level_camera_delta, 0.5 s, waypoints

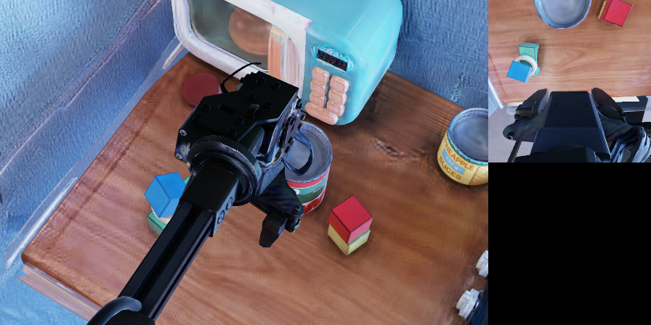R -1 640 275, -10 99 -9, 80 2 -60, 52. Camera 781, 0 89 45, 100 0 0

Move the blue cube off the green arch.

R467503523490517509500
